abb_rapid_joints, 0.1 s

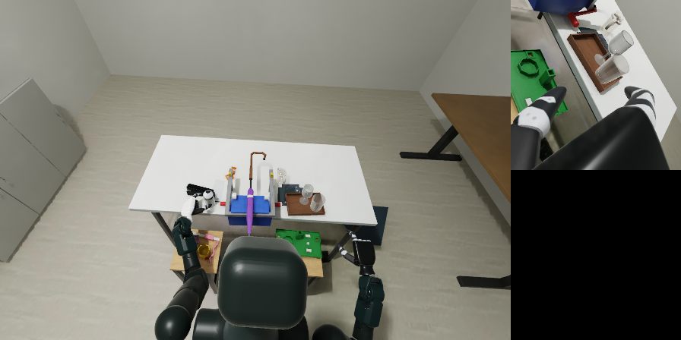R joints 3 -30 -32 -25 -34 -2 20, 389 -362 183, 75 49 -44, 65 -43 62, 60, tips 11 58 190, 27 133 188, 7 87 132, -14 98 127, -34 112 121. L joints -35 5 33 11 58 8 -32, 577 303 62, 68 -64 -35, 69 73 -1, 72, tips 7 81 193, -3 155 195, 15 94 146, 37 102 140, 57 114 132. Camera -41 1 1134, 62 4 -78, 10 -99 2
T_ROB_R: MoveAbsJ [3.3,-30.3,-32.5,-25.0,-33.8,-2.1,20.1], vmax, fine, tool0;
T_ROB_R: g_MoveTo 60.5;
T_ROB_R: Set_thumb [10.7,58.0,189.6];
T_ROB_R: Set_index [27.1,133.1,188.2];
T_ROB_R: Set_middle [7.1,87.2,131.5];
T_ROB_R: Set_ring [-14.5,98.2,126.8];
T_ROB_R: Set_little [-33.7,112.3,121.1];
T_ROB_L: MoveAbsJ [-34.7,5.4,33.4,10.7,58.1,8.2,-32.1], vmax, fine, tool0;
T_ROB_L: g_MoveTo 72.4;
T_ROB_L: Set_thumb [7.1,81.4,192.6];
T_ROB_L: Set_index [-3.3,154.5,194.7];
T_ROB_L: Set_middle [15.2,93.6,145.7];
T_ROB_L: Set_ring [37.0,102.3,139.8];
T_ROB_L: Set_little [57.2,113.7,131.5];

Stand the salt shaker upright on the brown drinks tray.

T_ROB_R: g_MoveTo 65.6;
T_ROB_R: Set_index [26.8,132.2,188.1];
T_ROB_L: MoveAbsJ [-35.9,4.2,35.0,12.7,59.9,5.6,-31.6], vmax, fine, tool0;
T_ROB_L: g_MoveTo 71.1;
T_ROB_L: Set_thumb [7.0,81.3,192.7];
